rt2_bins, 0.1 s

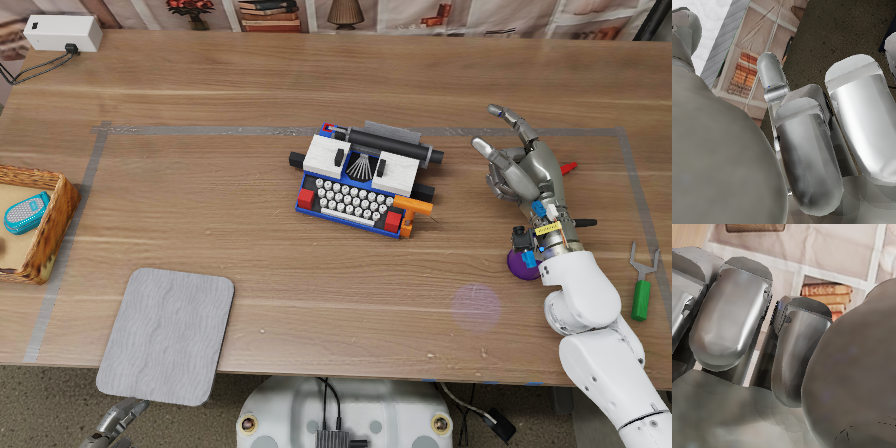R 624 -195 180, 45 89 7, -84 39 38, 95, tips -78 -111 229, -76 -226 228, -30 -138 134, -6 -138 134, 8 -149 123. L 248 319 4, 78 -62 0, 0 0 -100, 39, tips -67 141 222, -68 193 223, -35 150 122, -17 156 123, 5 158 114. Camera 182 13 778, 44 1 -90, 1 -100 -1

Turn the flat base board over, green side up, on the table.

0 128 128 128 128 128 128 0 128 128 128 128 128 128 128 128 128 128 128 128 128 128 128 130 126 128 128 128 128 146 128 128 128 128 128 128 128 128 128 128 128 128 128 128 128
